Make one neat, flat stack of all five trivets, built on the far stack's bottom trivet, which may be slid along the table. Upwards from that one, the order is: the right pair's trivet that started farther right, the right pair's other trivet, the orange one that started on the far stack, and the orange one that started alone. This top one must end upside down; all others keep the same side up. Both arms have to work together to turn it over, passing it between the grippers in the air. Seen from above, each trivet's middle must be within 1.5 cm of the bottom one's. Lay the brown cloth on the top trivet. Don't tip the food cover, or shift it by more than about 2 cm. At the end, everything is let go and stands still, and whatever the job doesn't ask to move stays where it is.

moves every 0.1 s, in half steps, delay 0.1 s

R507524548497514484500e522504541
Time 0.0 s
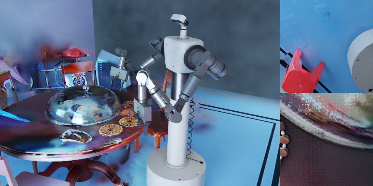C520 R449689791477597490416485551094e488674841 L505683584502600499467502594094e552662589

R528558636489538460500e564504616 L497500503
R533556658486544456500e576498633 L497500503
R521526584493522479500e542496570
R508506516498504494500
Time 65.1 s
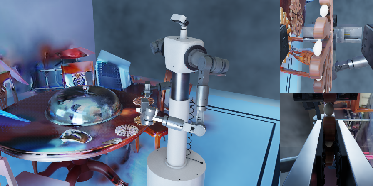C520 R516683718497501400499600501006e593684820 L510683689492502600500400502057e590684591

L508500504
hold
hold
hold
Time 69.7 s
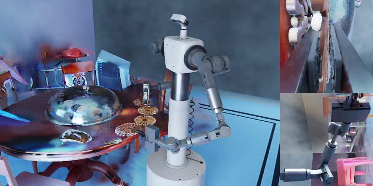C520 R512690736489504401502600503094e598681821 L495714643429500570500400501006e622681579

R493546645509518495500e530478509
R507542656509518495500e533476510
R517534661509518497500e530476513
R532526660509518497500e532474515
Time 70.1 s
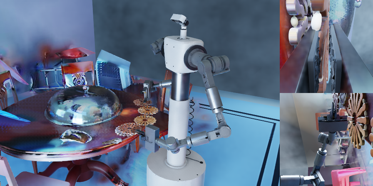C520 R512699768476510403506599509094e604677824 L495714643429500570500400501006e622681579

R540516653512518498500e532474515
R548506640512516498500e530474513
R550500620511514501500e525476513
R547496598509512501500e523480511
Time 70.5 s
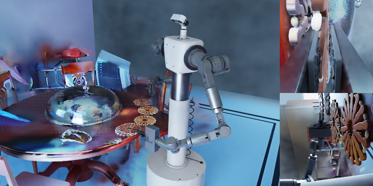C520 R522701798465518408507598517094e609672826 L495714643429500570500400501006e622681579

R538494572506508500500e516484510
R522494541e508492506
R507498515e503496501
hold
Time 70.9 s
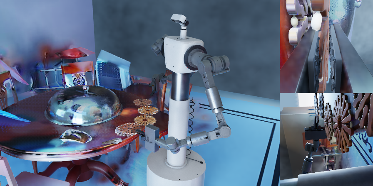C520 R527700808462521410508598519094e612670828 L495714643429500570500400501006e622681580

hold
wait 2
R500510500499500503460 L500510500
R499522503495500504460 L500518500
R498526501492500503471 L501522502
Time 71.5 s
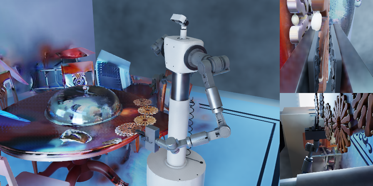C520 R527701808462519410507598518067e611670828 L496715644429500570500400500006e622681580

R496526501492500503487 L503522501
R496526501492500503495 L503512501500500500521
R496526501492500503500 L502502499500500500521
R496526501492500503500 L508500491500500500510
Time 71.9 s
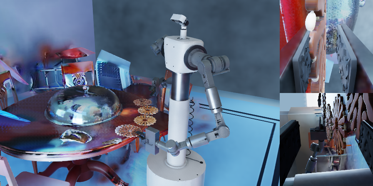C520 R526707808461513409505599512047e608673829 L496719644429500570499400500021e622682582

R499526503492500503500 L514500485
R498526501492500503500 L516500484
R496526501492500503500 L516500486
R496526501493500504500 L516500486
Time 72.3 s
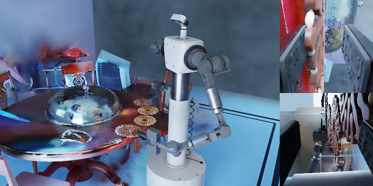C520 R526712809461507408503600507047e604676830 L498719641429500570499400500026e623682581

R496526501493500504500 L516502484
R496524499492500503500 L508502491498500501474
R495522497494500502500 L500502500498500501474
R494516489 L497502503500500500493
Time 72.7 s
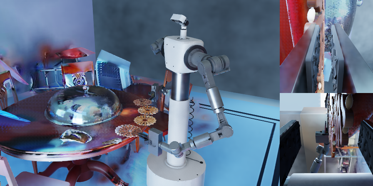C520 R525718809461501408500600501047e599678831 L501719639429500570500400500000e625681580

R492512484
R491508478 L492500509
R490506476 L485500513
R489506474 L482500516
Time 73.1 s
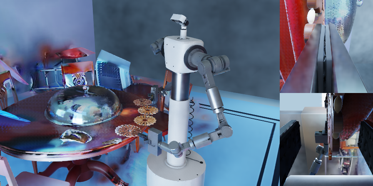C520 R524720805461501408500600501047e598680830 L499718641429500570500400500000e624681581

R487506475 L482500516
R493504485498500501460 L484500516
R498502494498500501460 L484500514
R499500498500500500473 L484500514
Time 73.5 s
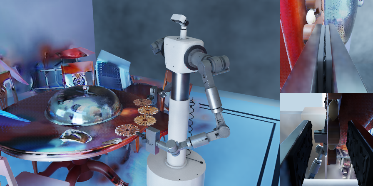C520 R522721801461500408500600500008e597680827 L496718644429500570500400500000e621683582

R499500498500500500492 L482500515
R499500498500500500495 L495496504
R499500498500500500495 L510494491
R500500500500500500495 L511496490
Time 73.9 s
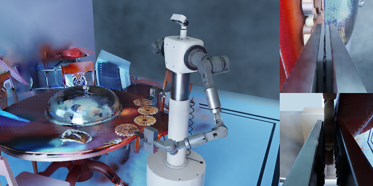C520 R522721801461501408500600501006e597680827 L494718645429500570500400500000e620683583

R500490500 L508488491
R500480500 L508480493
R499478498 L508478491500498500540
R500478500 L508476491500498500540
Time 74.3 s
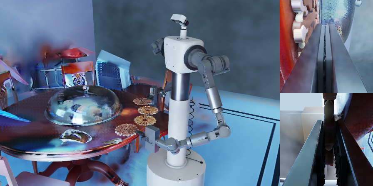C520 R522719801461501408500600501006e598680826 L496715644429500570500400500008e622681580

R500478500 L510476492500500500540
R500478500 L508476493500500500517
R502488499 L504488494500500500505
L501498497
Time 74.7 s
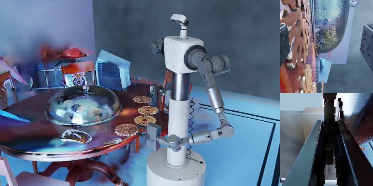C520 R522715801461501408500600501006e600679825 L497710642428500570500400500055e625679577

hold
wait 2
R501492485499496498495e502498499
R506468449497484497495e511494501
R515438411496472495495e519488500
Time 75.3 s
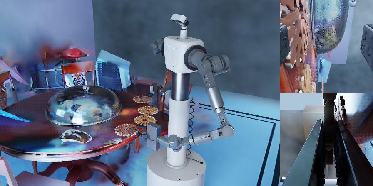C520 R522712798464500407501600500006e601678825 L498710642428500570500400500056e625679577

R526420393494466496495e525484500
R532418394493468498495e523486501
R527442430496480499495e517488501
R514476472498492501495e508494499
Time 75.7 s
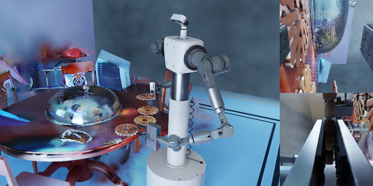C520 R528696776486497401504600496006e605676825 L498710642428500570500400500056e625679577

R503496495
hold
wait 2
R496502487e499500496
R483504449501496497495e492506490
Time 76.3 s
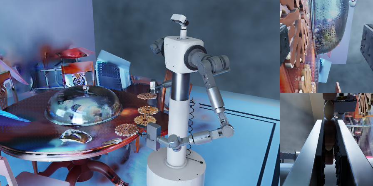C520 R528696775487497401504600496006e605675825 L498710642428500570500400500056e625679577

R468502403503492497495e484514484
R462494367504492499495e480516477
R464482346504492501495e479518473
R471466337504492505495e474520473
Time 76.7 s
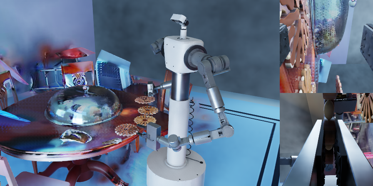C520 R522695753492500400507600499006e602678822 L498710642428500570500400500056e625679577

R480454344503492508495e473520475
R489448365501494508495e474518479
R494454401499498509495e482512485
R501468439498500507495e491506490
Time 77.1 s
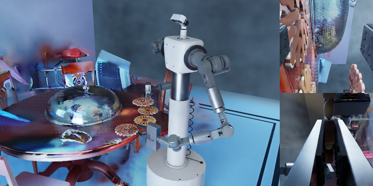C520 R518685720496501400501600501006e597682817 L498710642428500570500400500056e625679577

R501488477e497502497
R501498496
hold
hold
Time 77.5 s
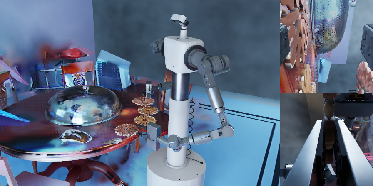C520 R518683717496500400499600500006e597682816 L498710642428500570500400500056e624679577

hold
L501490515501504502500e494500500
L500464551506518504500e475508506
L504434594510534505500e448516515
L514414626511546507500e427518522
L527412639507554508500e412518527
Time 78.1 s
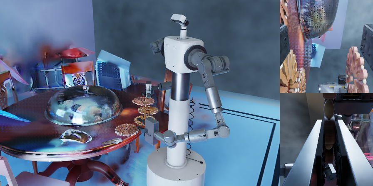C520 R518683717496500400499600500006e597682816 L499698659446493584502400493056e615681580

L537422631501556504500e404514530
L543436616492556503500e404508530
L540456590486548503500e412502527
L530472564485534501500e431498521
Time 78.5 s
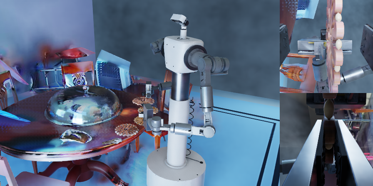C520 R518683717496500400499600500006e597682816 L508685684483496598500400496056e599683585

L518486536489520499500e458498514
L506494513496508501500e481498506
hold
hold
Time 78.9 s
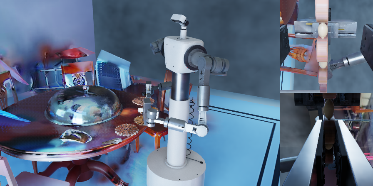C520 R518683717496500400499600500006e597682816 L510683689492501600500400501056e592683587

hold
hold
L500500500500500500460
L500500500500500500460
L500500500500500500463
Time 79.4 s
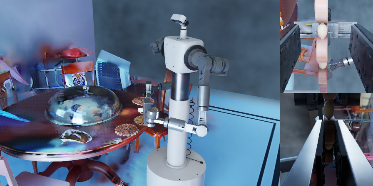C520 R518683717496500400499600500006e597682816 L510683689492501600500400501029e592683587

L500500500500500500479
L500500500500500500495
L500500500500500500495
L500500500500500500495
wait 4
R499500503500500500540
R499500504500500500540
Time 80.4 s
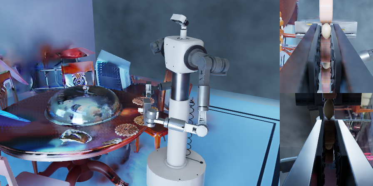C520 R518683717496500400500600500021e597682816 L510683689492501600500400501006e592683587

R501500502500500500540
R500498500500500500540
R500498500500500500537
R500500500500500500516
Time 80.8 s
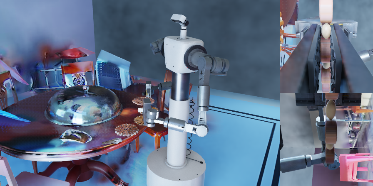C520 R518683717496500400499600500091e597682816 L510683689492501600500400501006e592683587

hold
hold
hold
L496502495502496499495e506500498
L482510478509486501495e525502494
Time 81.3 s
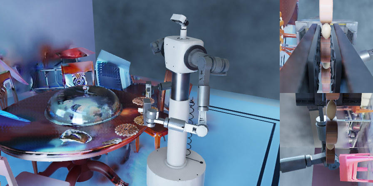C520 R518683717496500400499600500093e597682816 L510683688491500600500400500006e594683587

L467522452513470502495e551504487
L455540422513456500495e574502482
L451562396508448499495e584498479
L453580378503444497495e585494478
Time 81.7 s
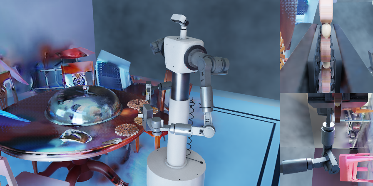C520 R518683717496500400499600500093e597682816 L501691673462491592504400492005e606683584

L463592369496444493495e584490479
L478598370491450490495e575486479
L492584393491462490495e558486483
L499554433494476494495e535490491
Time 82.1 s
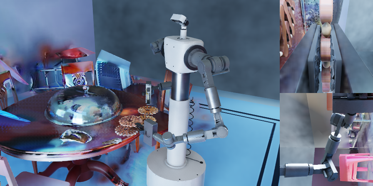C520 R518683717496500400499600500093e597682816 L495710647431498573501400499006e620681580

L502522474497490497495e516496497
L500504494
hold
hold
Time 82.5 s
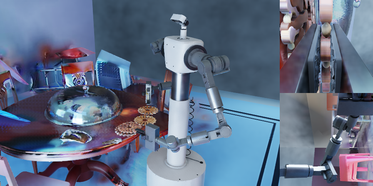C520 R518683717496500400499600500093e597682816 L495713644428500570500400501006e623681579

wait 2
L500510500
L500518500
L500522500
L500522500
L502512499500500500521
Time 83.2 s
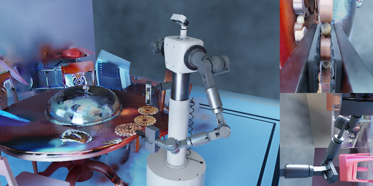C520 R518683717496500400499600500093e597682816 L495717644428500570500400500006e622682581

L501502497500500500521
L508498491500502500510
L513498487
L516500484
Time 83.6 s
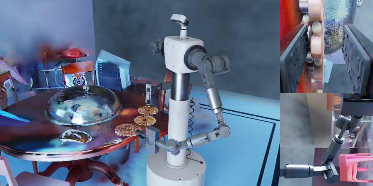C520 R518683717496500400499600500093e597682816 L496717643429500570500400500026e622682581

L516502486
L516502486
L516500484
L508502491500500500474
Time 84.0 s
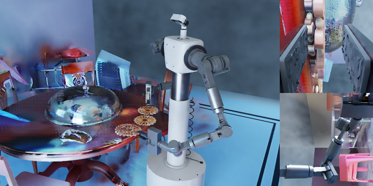C520 R518683717496500400499600500093e597682816 L500717639429500570499400500026e625681579

L500504500500500500474
L497502503500500500492
L497504503
L490502509
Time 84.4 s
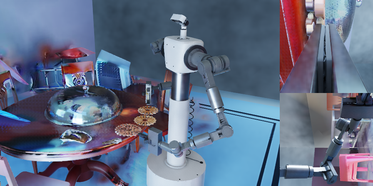C520 R518683717496500400499600500093e597682816 L500717639429500570499400500000e625680579

L483500518
L487500513
L487500513
L483500518
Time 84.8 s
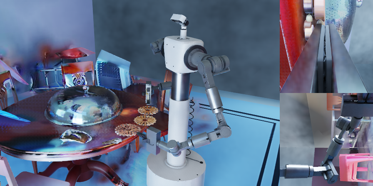C520 R518683717496500400499600500093e597682816 L497718642429500570500400500000e623682581

L489500512
L489500510
L482500516
L487500513
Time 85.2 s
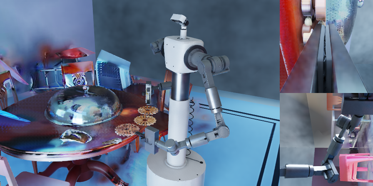C520 R518683717496500400499600500093e597682816 L494718645429500570500400500000e621682581

L504496499
L513494487
L511496490
L508488493
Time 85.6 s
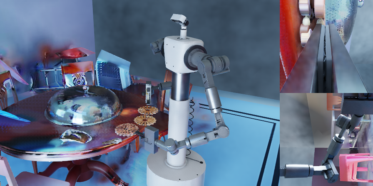C520 R518683717496500400499600500093e597682816 L495717644429500570500400500000e621682581

L508480493
L510482491498500501540
L511486488500500500540
L513486487500500500540
